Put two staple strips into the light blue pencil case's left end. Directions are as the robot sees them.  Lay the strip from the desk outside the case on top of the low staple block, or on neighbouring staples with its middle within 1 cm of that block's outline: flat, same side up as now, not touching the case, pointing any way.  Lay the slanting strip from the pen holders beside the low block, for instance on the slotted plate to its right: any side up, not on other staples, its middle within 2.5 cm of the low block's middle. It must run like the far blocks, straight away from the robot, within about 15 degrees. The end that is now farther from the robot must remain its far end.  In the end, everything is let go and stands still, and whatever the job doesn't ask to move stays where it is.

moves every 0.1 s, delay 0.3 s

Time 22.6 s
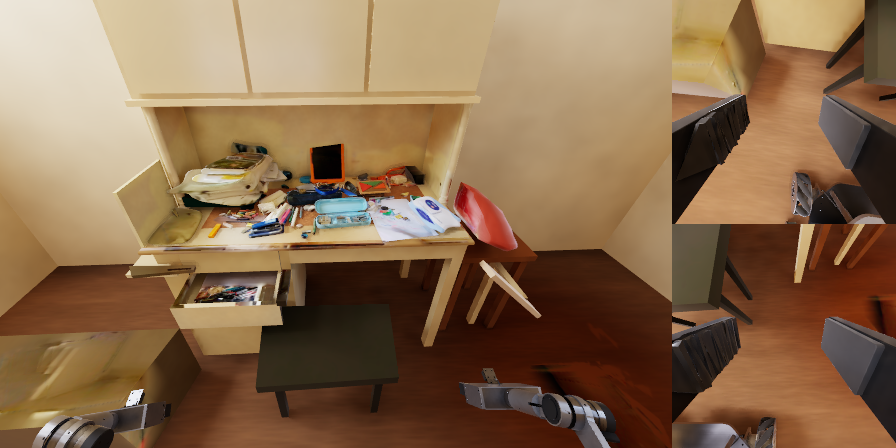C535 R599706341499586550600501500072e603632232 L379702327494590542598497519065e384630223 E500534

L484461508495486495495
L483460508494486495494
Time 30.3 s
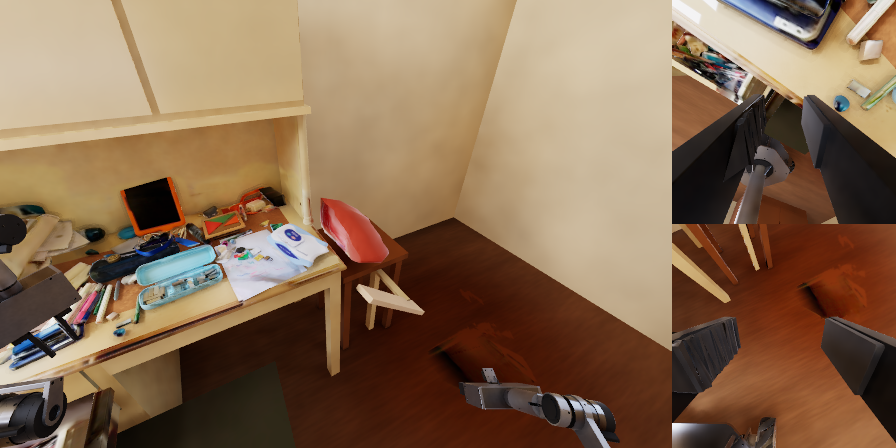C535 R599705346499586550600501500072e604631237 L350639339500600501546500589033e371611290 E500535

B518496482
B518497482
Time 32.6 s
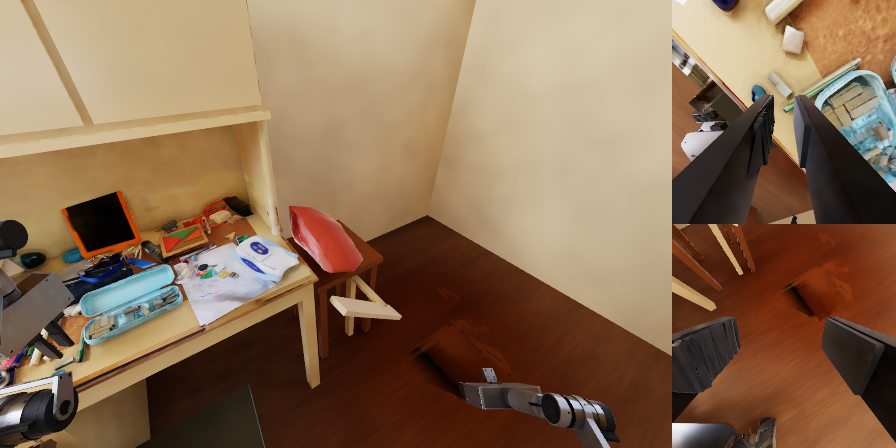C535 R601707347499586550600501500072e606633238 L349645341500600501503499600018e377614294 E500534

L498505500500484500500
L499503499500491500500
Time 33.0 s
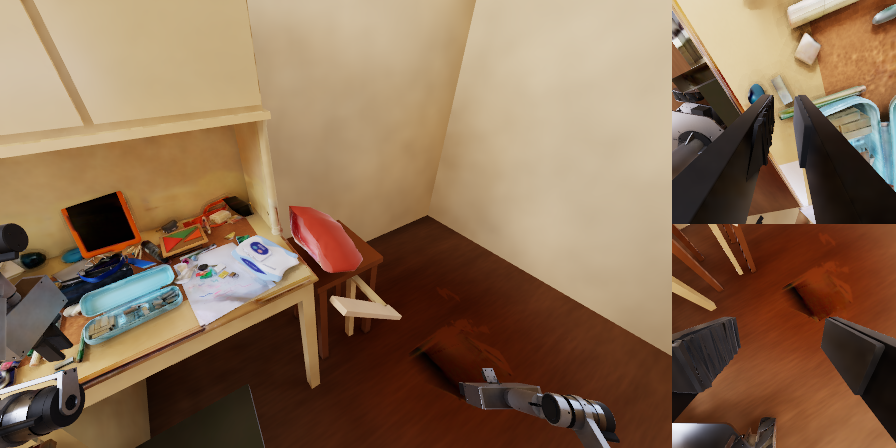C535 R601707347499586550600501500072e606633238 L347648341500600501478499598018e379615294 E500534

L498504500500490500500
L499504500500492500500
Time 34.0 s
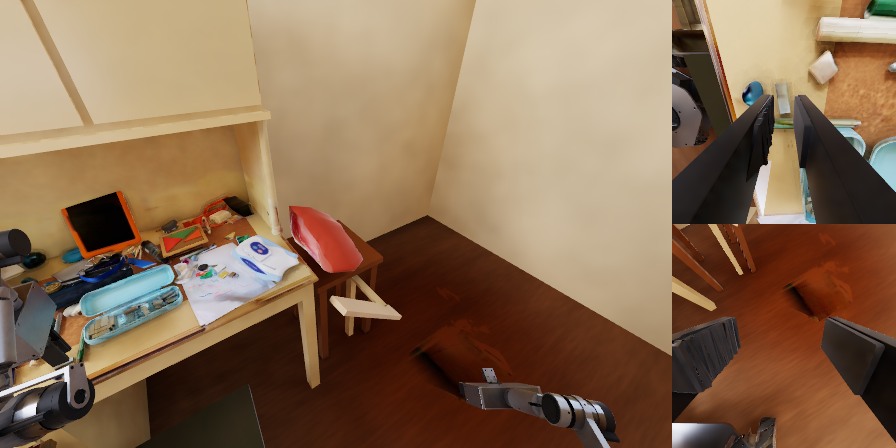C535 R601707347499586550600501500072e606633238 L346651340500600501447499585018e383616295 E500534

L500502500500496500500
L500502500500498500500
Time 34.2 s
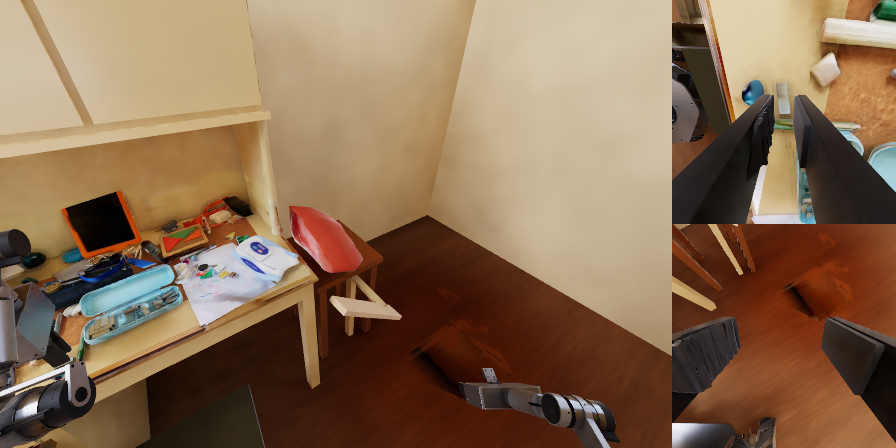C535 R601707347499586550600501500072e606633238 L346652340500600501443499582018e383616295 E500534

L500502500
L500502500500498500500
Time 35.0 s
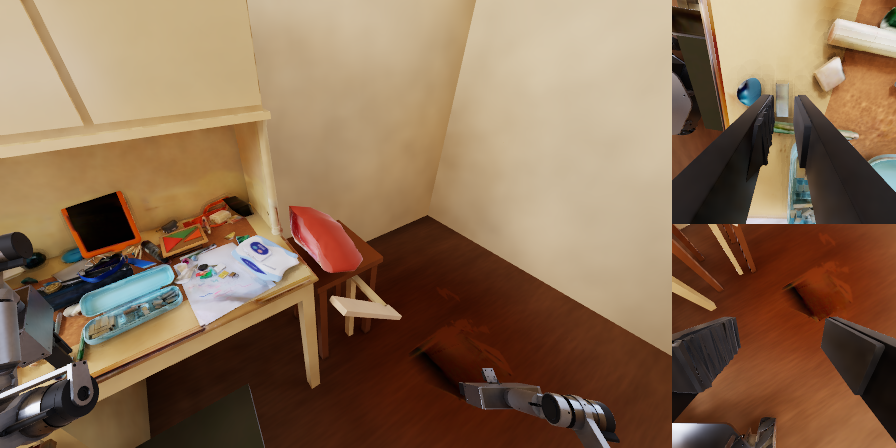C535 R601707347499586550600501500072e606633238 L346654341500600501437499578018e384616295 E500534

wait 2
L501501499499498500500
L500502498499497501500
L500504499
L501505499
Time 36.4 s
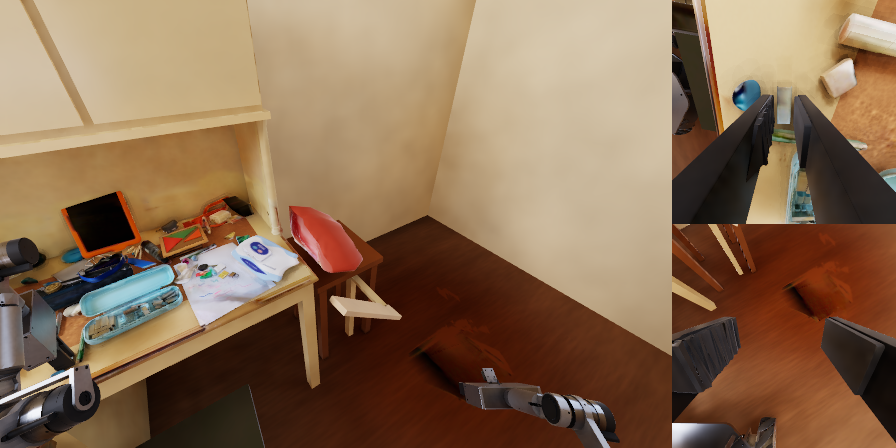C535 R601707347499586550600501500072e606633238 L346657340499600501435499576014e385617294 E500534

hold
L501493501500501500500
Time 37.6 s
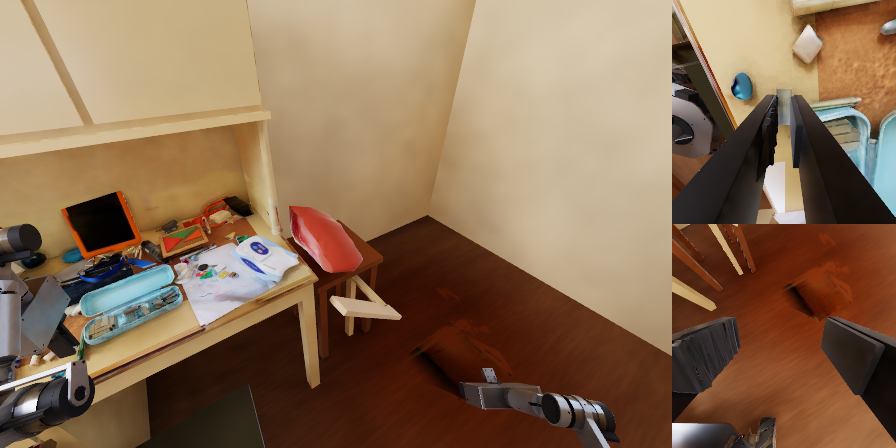C535 R601707347499586550600501500072e606633238 L348650344500600500466500594011e382614296 E500535

L503495508500517500500
L504494508500517500500
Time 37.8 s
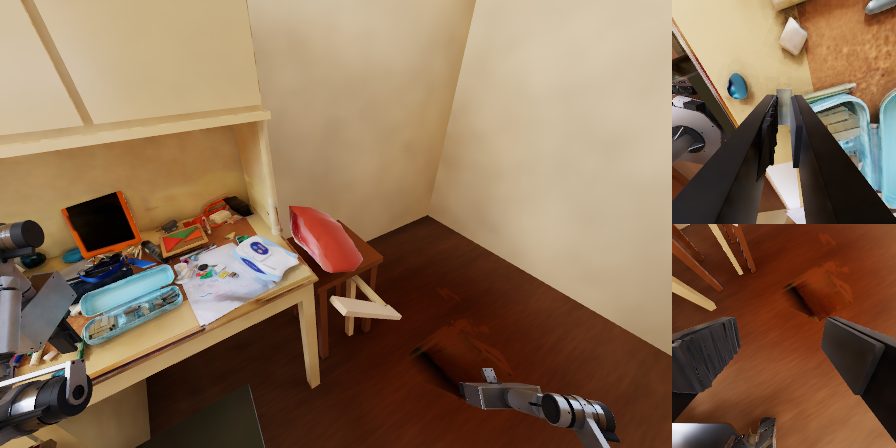C535 R601707347499586550600501500072e606633238 L349649346500600500479500598011e380613297 E500535

L504494508500516500500
L503495507500516500500
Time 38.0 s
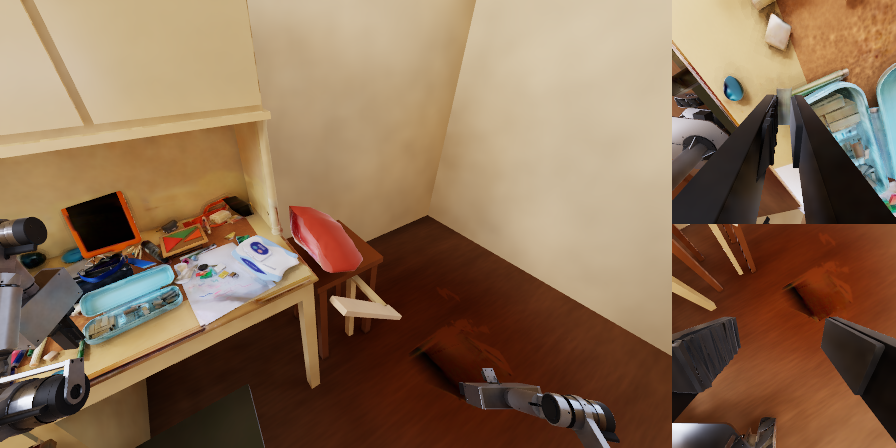C535 R601707347499586550600501500072e606633238 L350648348500600500492500600011e379612298 E500535

L503495507500516500500
L503495508500516500500
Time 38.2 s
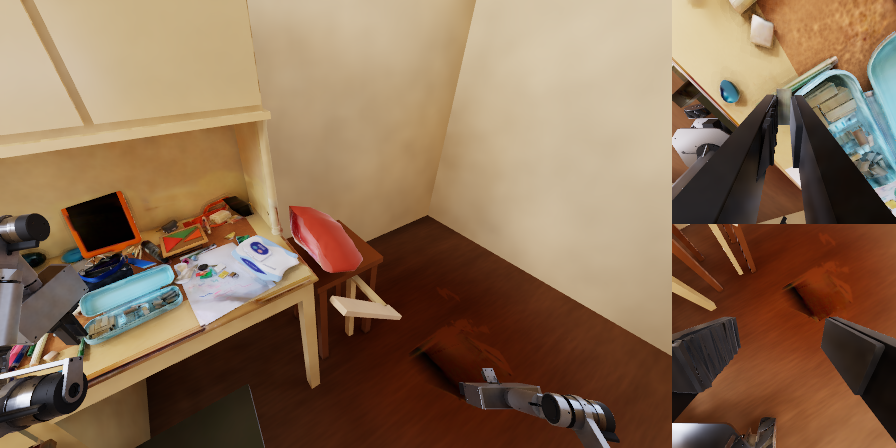C535 R601707347499586550600501500072e606633238 L351647350500600500505500600011e378611298 E500535

L503495508500517500500
L503494508500517500500
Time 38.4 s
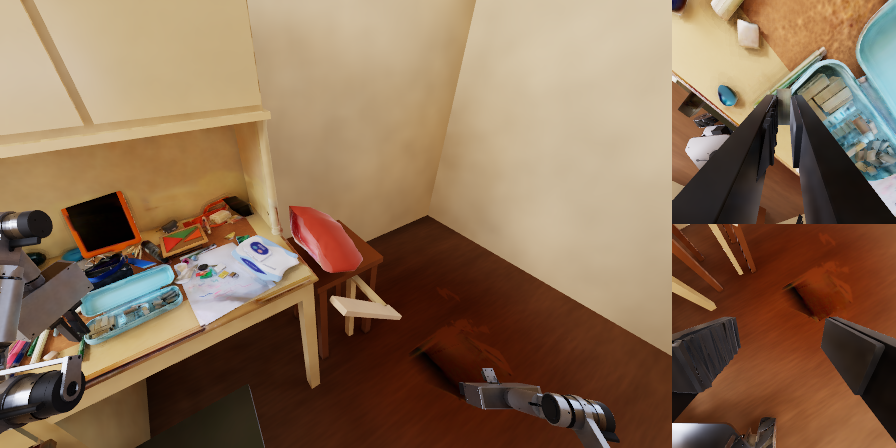C535 R601707347499586550600501500072e606633238 L351646351500600500518500598011e377610299 E500535

L503494508500517500500
L504494508500516500500
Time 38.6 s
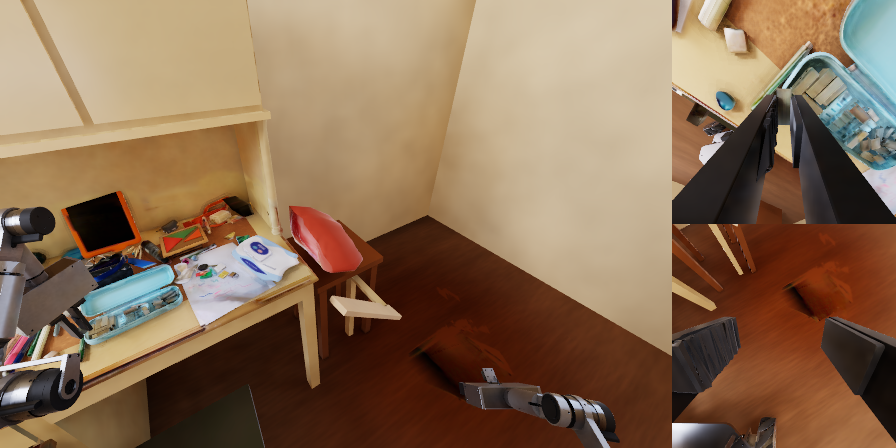C535 R601707347499586550600501500072e606633238 L352645353501600500530500595011e376609300 E500535

L504495508500516500500
L502497504500509500500
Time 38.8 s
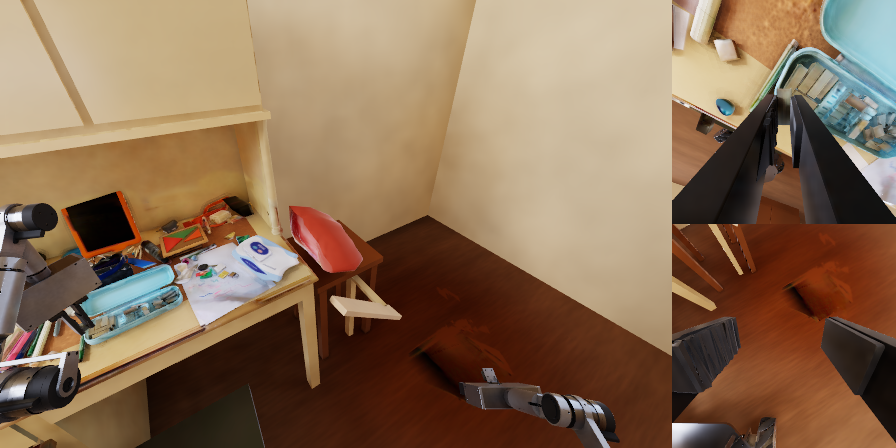C535 R601707347499586550600501500072e606633238 L353644354501600500543500590011e375607301 E500535

hold
hold
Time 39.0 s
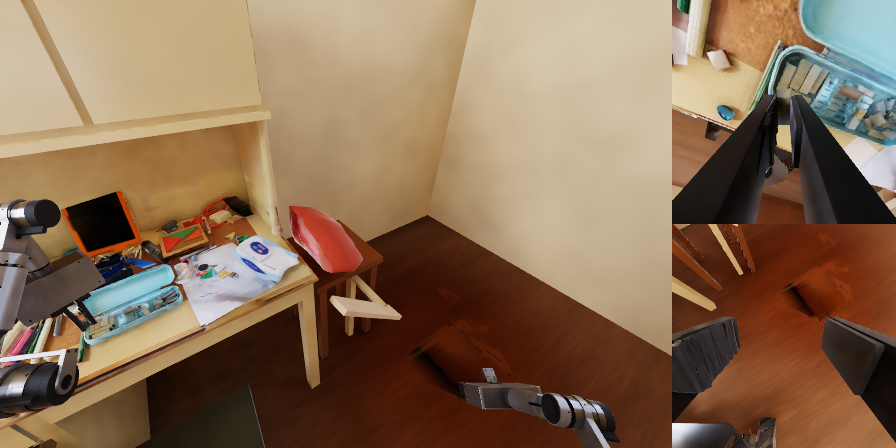C535 R601707347499586550600501500072e606633238 L354642356501600500554500584011e374606301 E500535

hold
L500504504
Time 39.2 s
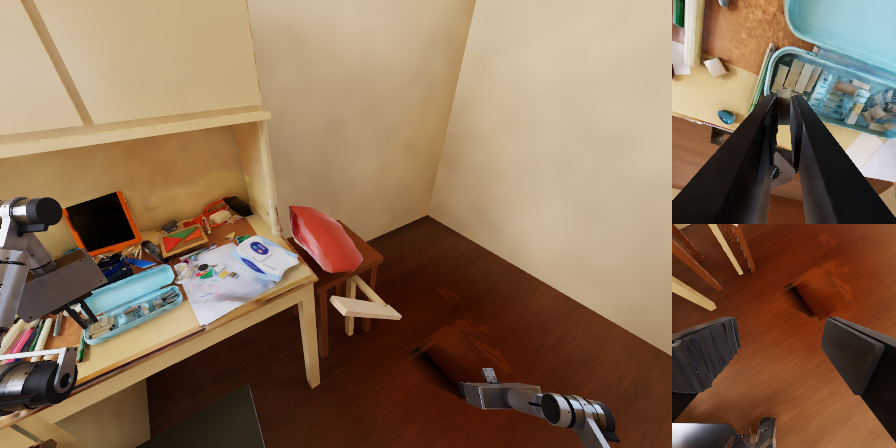C535 R601707347499586550600501500072e606633238 L354642357501600500558500581011e374606302 E500535

L500508508501500501500
L500509509
L500510509
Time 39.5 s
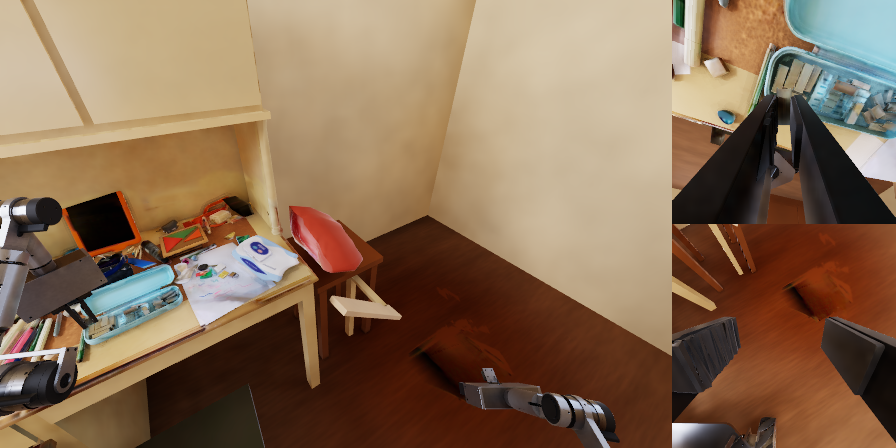C535 R601707347499586550600501500072e606633238 L354642357501600500558500581011e374605302 E500535

L500510508
L500510508
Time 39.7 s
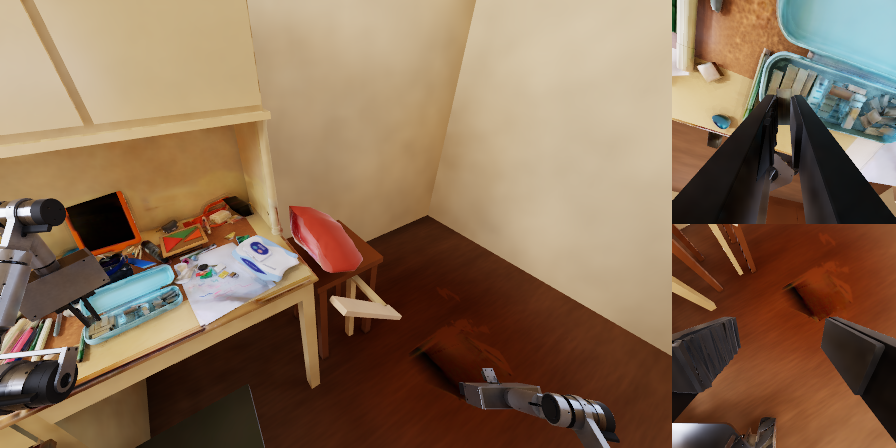C535 R601707347499586550600501500072e606633238 L354644359500600501558499581011e374605302 E500535

L500510506
L500510504
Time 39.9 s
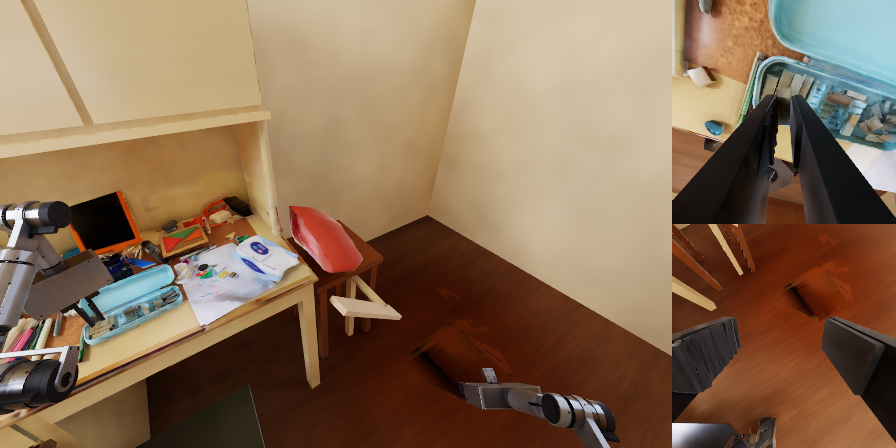C535 R601707347499586550600501500072e606633238 L354646361500600501558499581011e374605302 E500535

L500509502
L500506500
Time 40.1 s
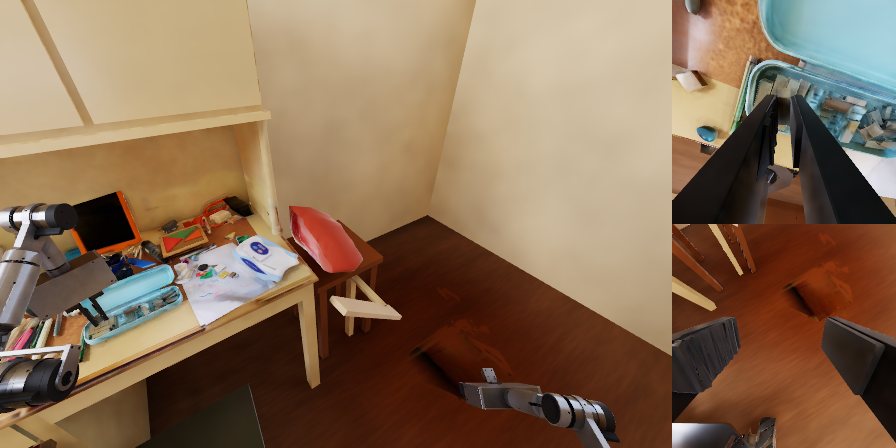C535 R601707347499586550600501500072e606633238 L354648363500600501558499581011e374605303 E500534

L500503500499500500512
L500501500500500500512
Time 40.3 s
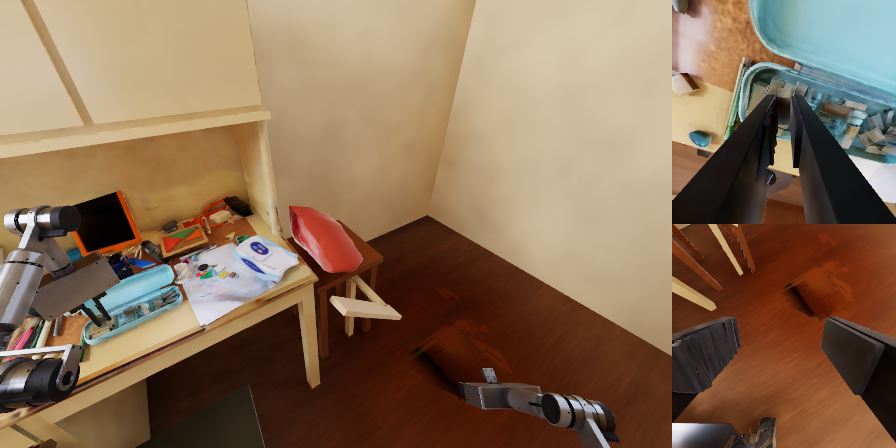C535 R601707347499586550600501500072e606633238 L354650364500600501558499581011e375605303 E500534

hold
hold
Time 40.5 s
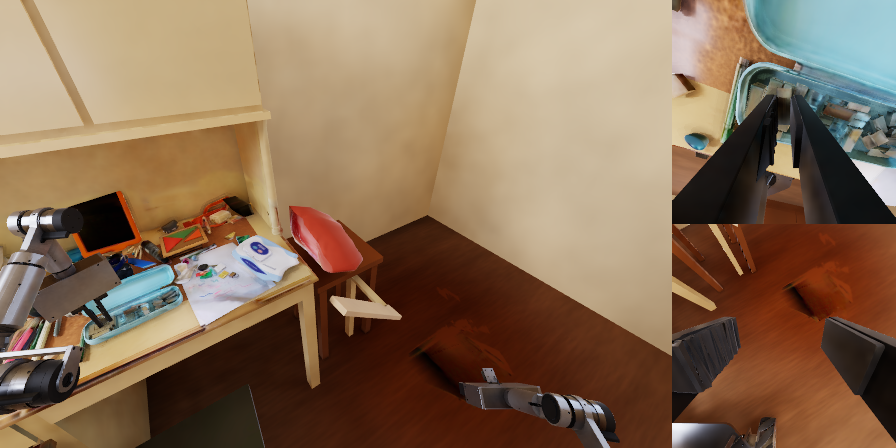C535 R601707347499586550600501500072e606633238 L354651364500600501558499581015e375605302 E500534

hold
hold
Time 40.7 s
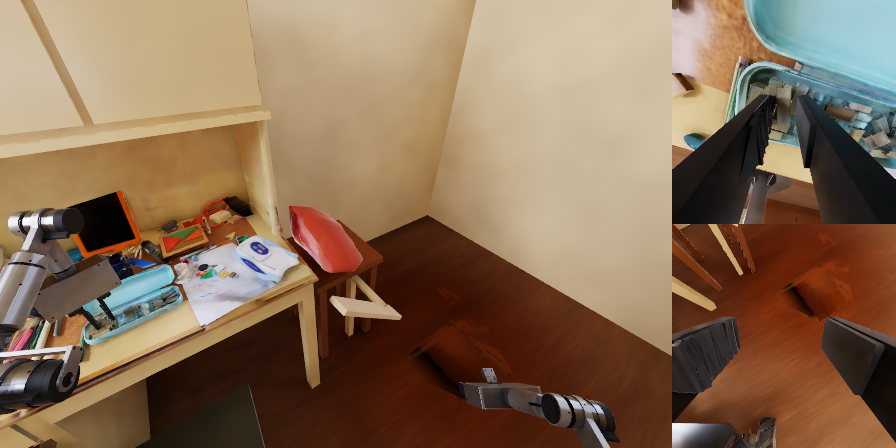C535 R601707347499586550600501500072e606633238 L354651364500600501558499581022e375605302 E500534

L503493501
L505486502500501500500
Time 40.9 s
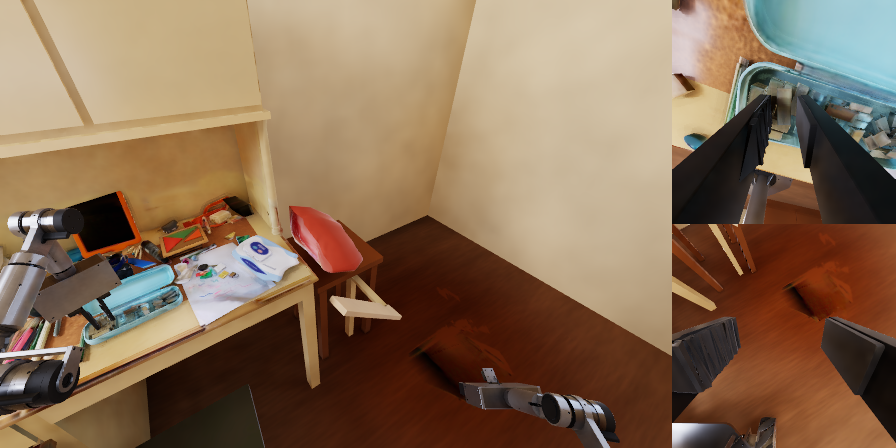C535 R601707347499586550600501500072e606633238 L354651364500600501558499581022e375605302 E500535

L515481509500503500500
L524479514500504500500
L529479517500505500500
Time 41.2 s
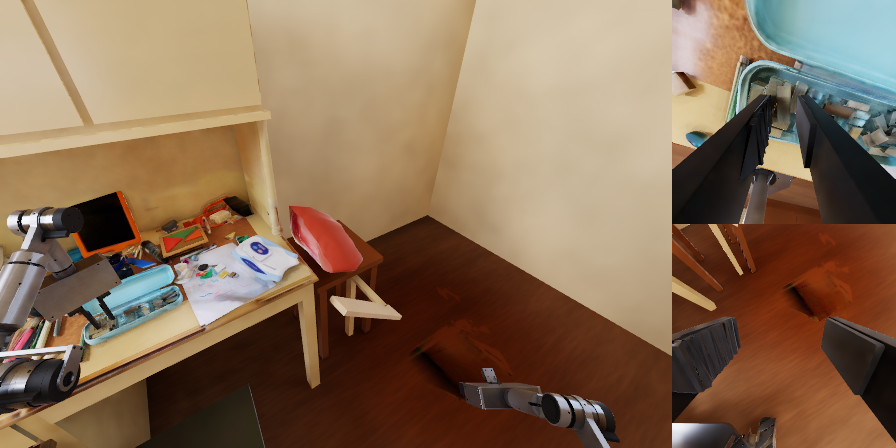C535 R601707347499586550600501500072e606633238 L355650364500600501558499581022e375605303 E500535

L531478518500506500500
L526481515501505500500
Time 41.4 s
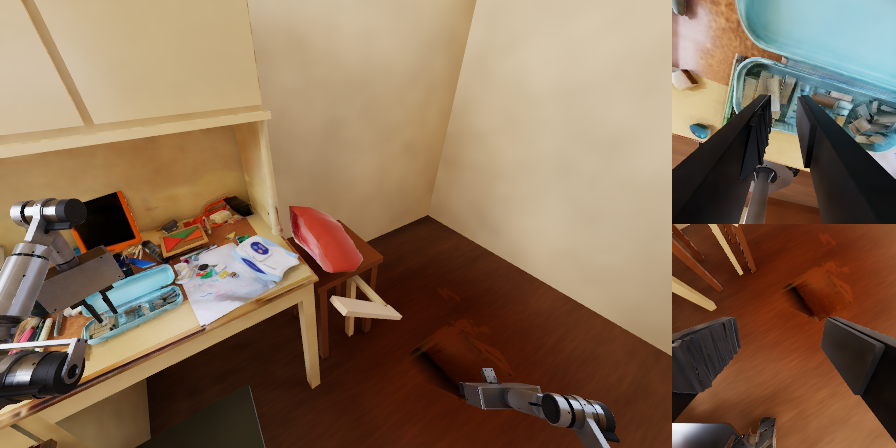C535 R601707347499586550600501500072e606633238 L358645366500600501560500580022e377602306 E500535

L521485511501504500500
L511492506
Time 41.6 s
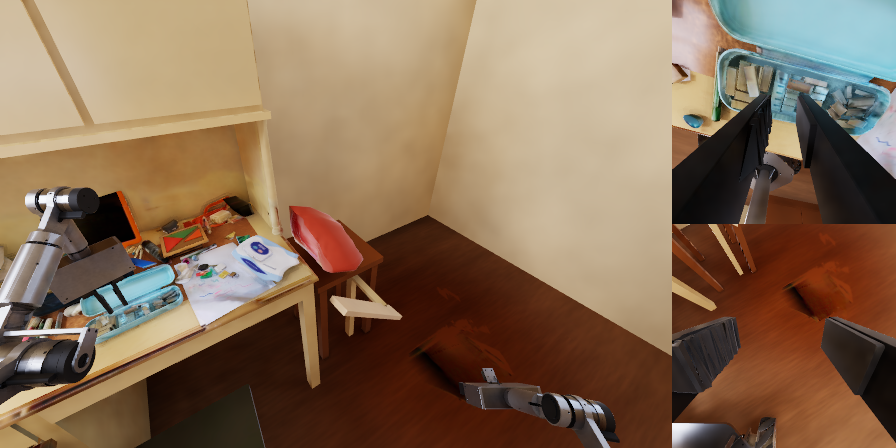C535 R601707347499586550600501500072e606633238 L365641370500600500564500577022e381599309 E500535

L502498502
hold
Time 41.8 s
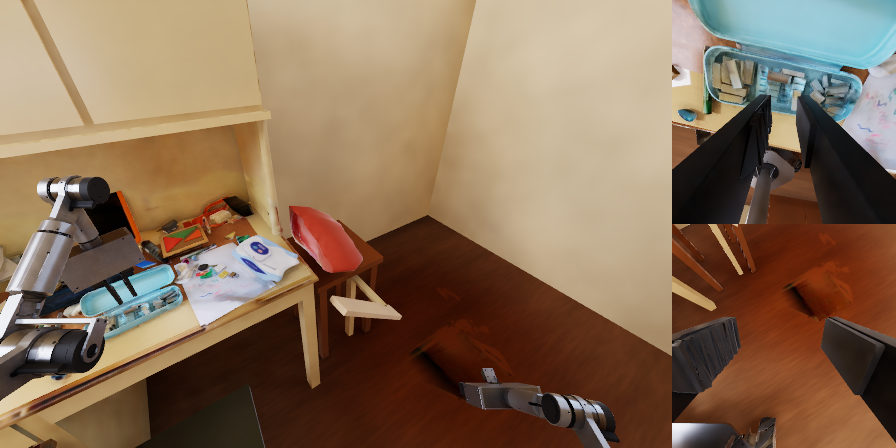C535 R601707347499586550600501500072e606633238 L370637372500600501566499575022e384597312 E500535

hold
L501506500
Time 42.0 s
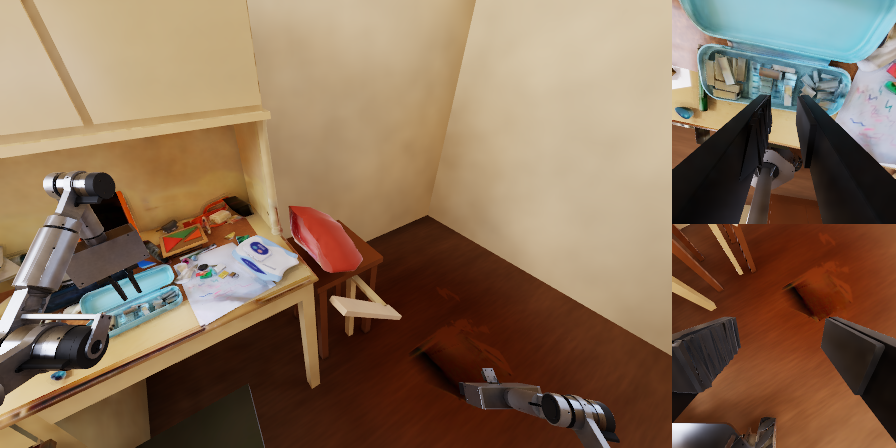C535 R601707347499586550600501500072e606633238 L372636374500600501567499574022e385596313 E500535

L501512500499500499500
L501510500
L501510500
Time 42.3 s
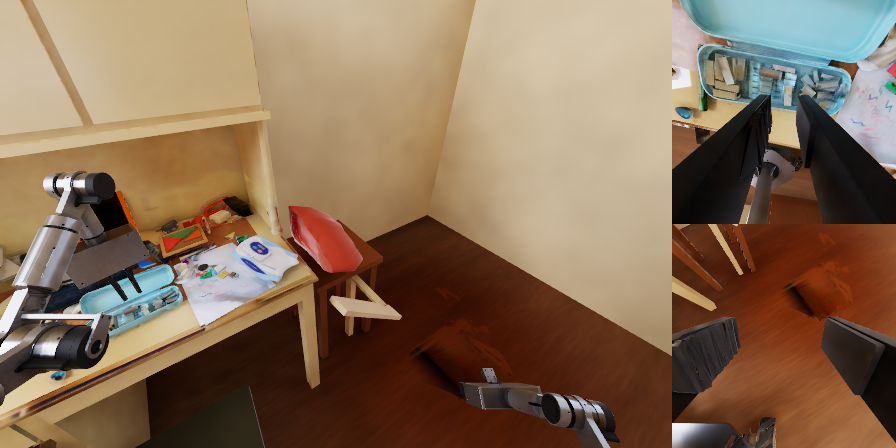C535 R601707347499586550600501500072e606633238 L372636373500600501567499574022e385596313 E500535

L501513500
L501510499
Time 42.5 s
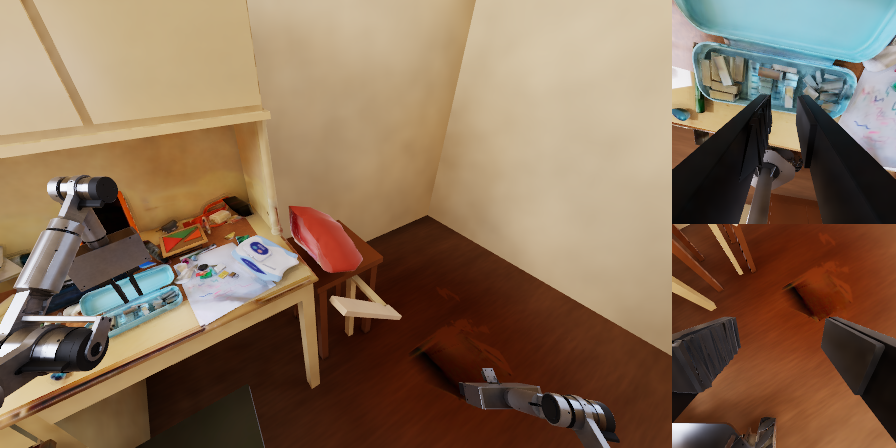C535 R601707347499586550600501500072e606633238 L372639373500600500567500574022e385597312 E500535

L501509499
L502512500
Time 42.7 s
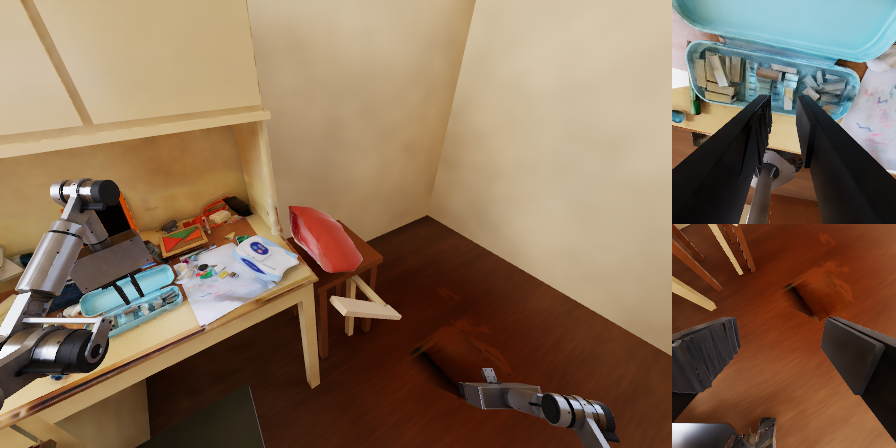C535 R601707347499586550600501500072e606633238 L372641374500600500567500574022e385597312 E500535

L501510499
L501510499500501500500
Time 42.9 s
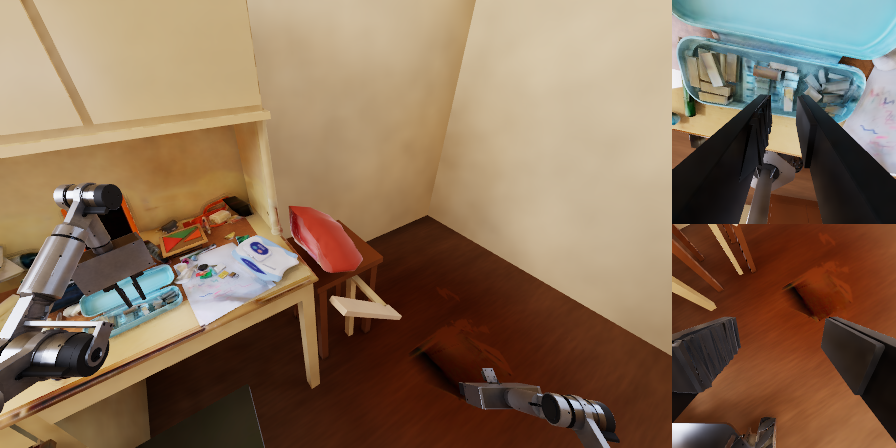C535 R601707347499586550600501500072e606633238 L372643374500600500567500574022e385598311 E500535

L501513500
L501510499
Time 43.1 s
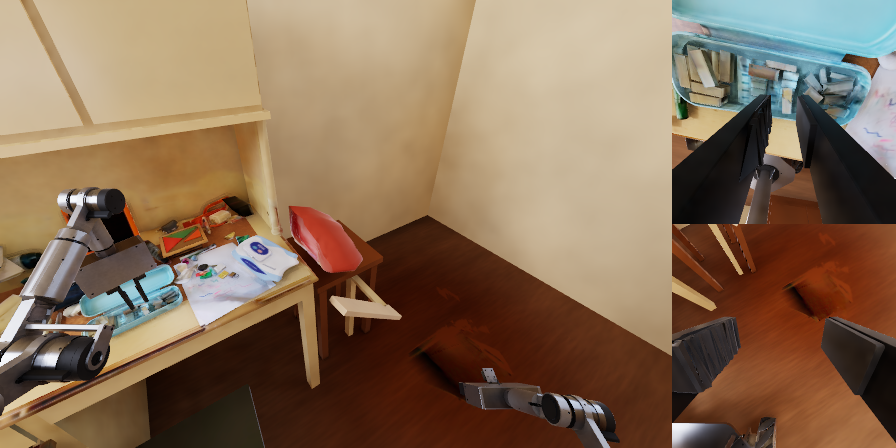C535 R601707347499586550600501500072e606633238 L373645374500600500567500574022e385599311 E500535

L500509499
L500513500
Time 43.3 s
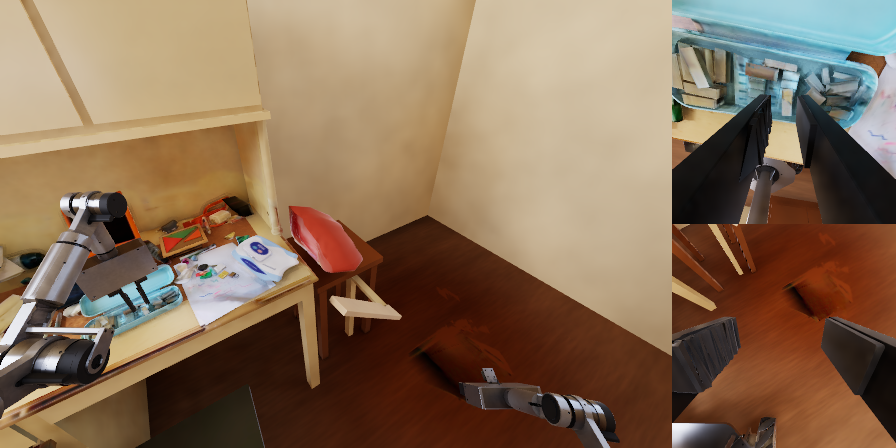C535 R601707347499586550600501500072e606633238 L373648374500600500568500574022e385600310 E500535

L500509499
L500506499
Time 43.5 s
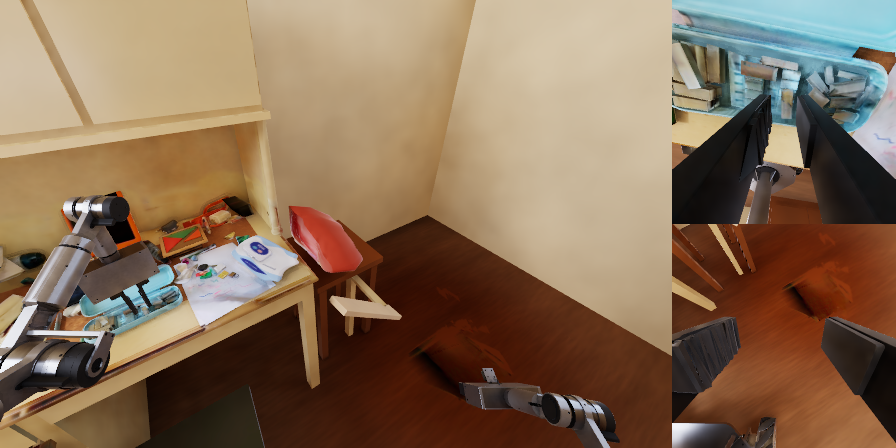C535 R601707347499586550600501500072e606633238 L373650374500600500568500574022e385601309 E500535

L500507500
L500505500500500500487
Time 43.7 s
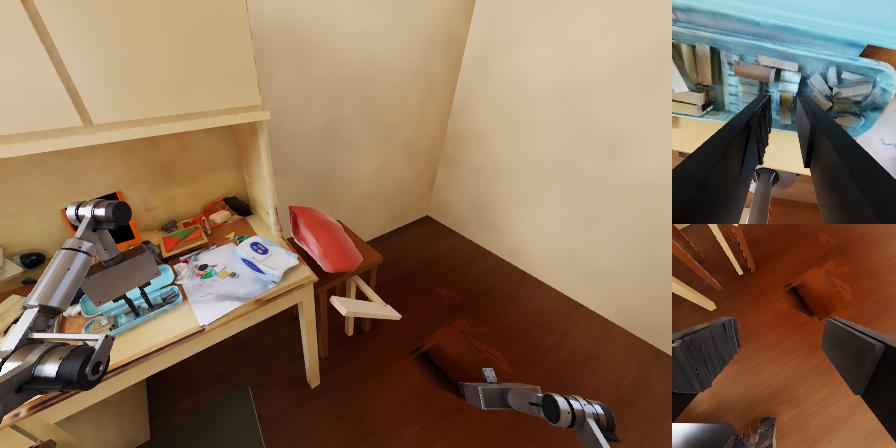C535 R601707347499586550600501500072e606633238 L373652374500600500568499574022e385602309 E500534

L500501500500500500487
hold
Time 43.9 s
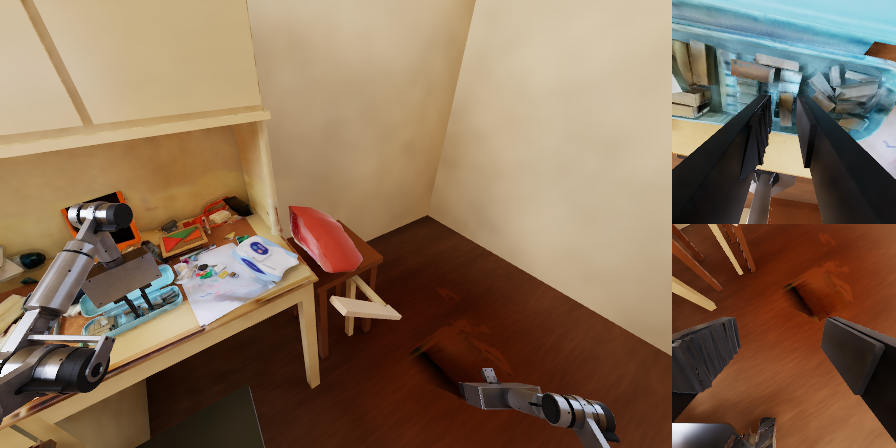C535 R601707347499586550600501500072e606633238 L373653374500600500568499573022e385603308 E500534

hold
hold
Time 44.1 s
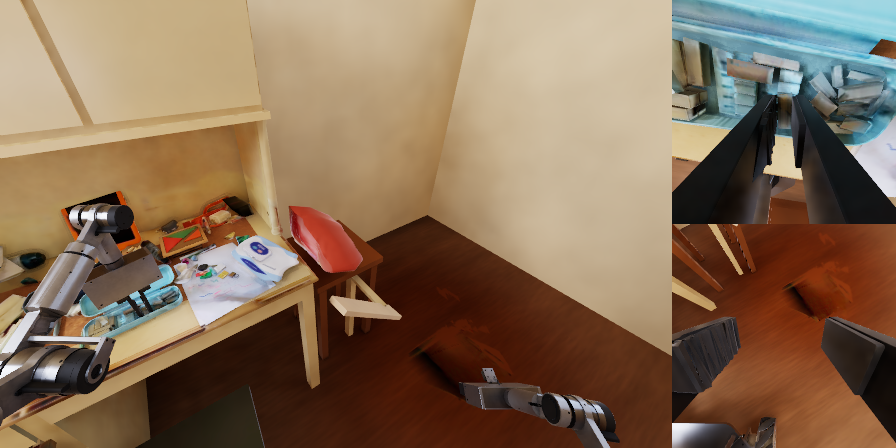C535 R601707347499586550600501500072e606633238 L373654374500600500568499573012e385603308 E500534

hold
L499493499
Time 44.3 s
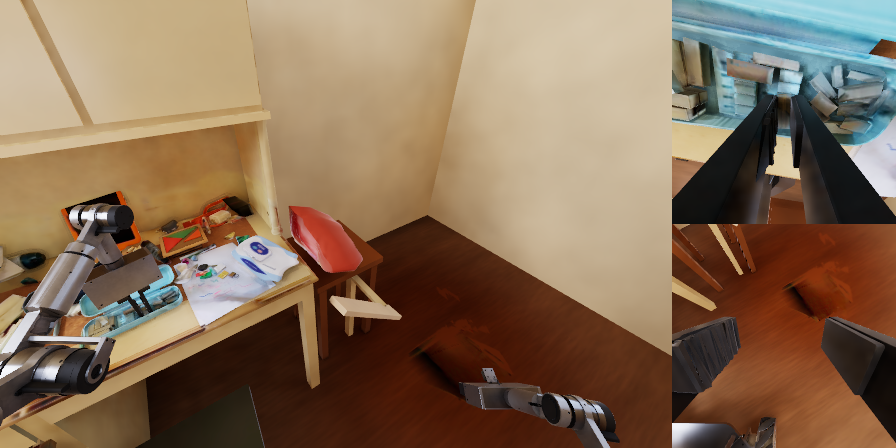C535 R601707347499586550600501500072e606633238 L373654374500600500568499573011e385603308 E500535

L498486498
L490481495500507500500
L482478490500513500500
L480481490501512500500
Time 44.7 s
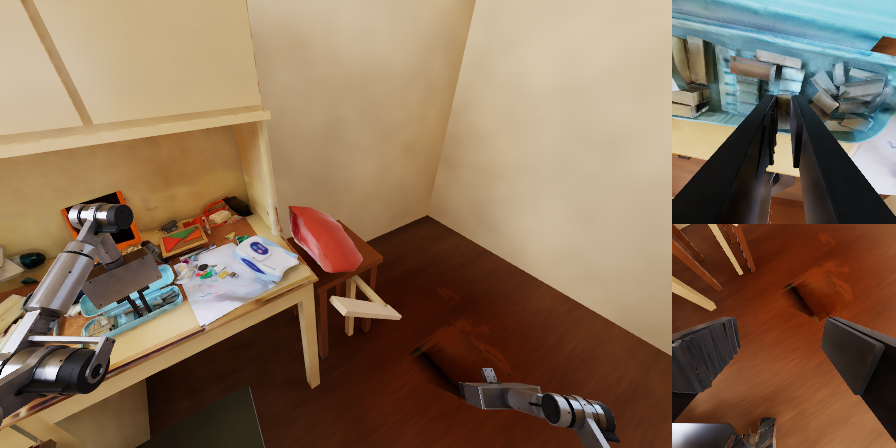C535 R601707347499586550600501500072e606633238 L373653373501600500568500573011e385603308 E500535

L482486490501510500500
L490493494500505500500
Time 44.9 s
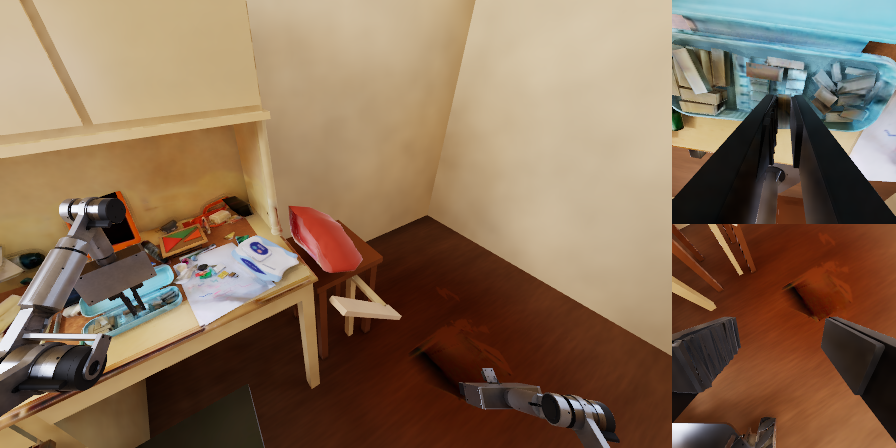C535 R601707347499586550600501500072e606633238 L371648371501600500573500568011e383602308 E500535

L497499499
hold
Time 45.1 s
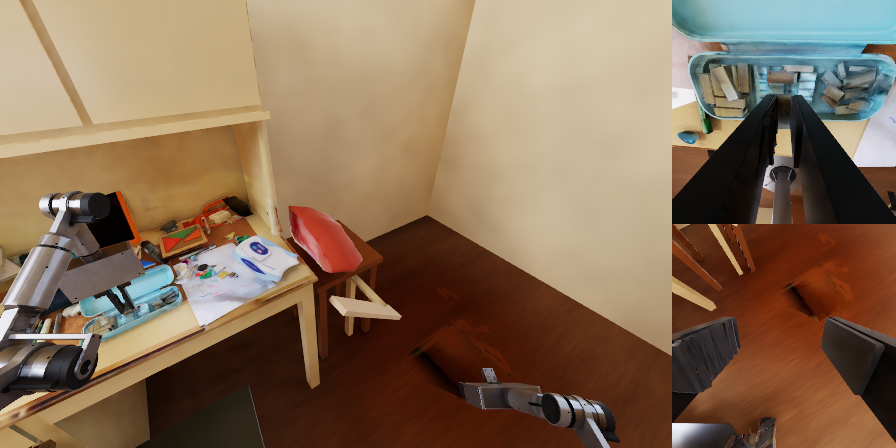C535 R601707347499586550600501500072e606633238 L367644369501600500579499561011e380601308 E500535

hold
hold
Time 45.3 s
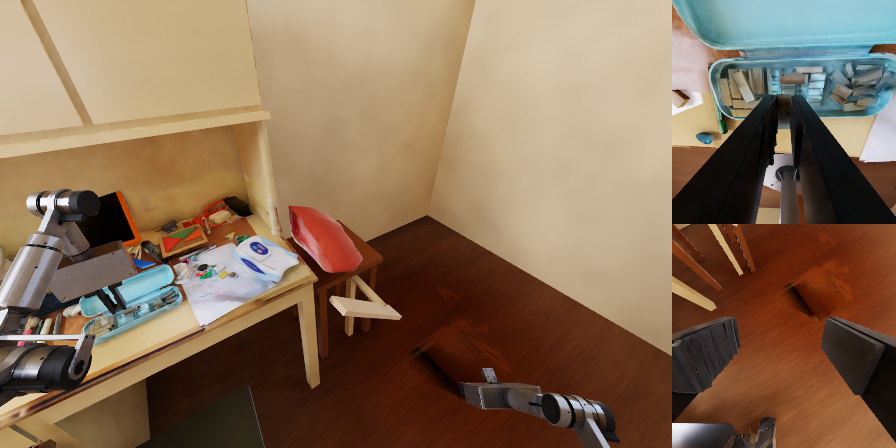C535 R601707347499586550600501500072e606633238 L364643368500600500581500559011e378601307 E500535

hold
hold
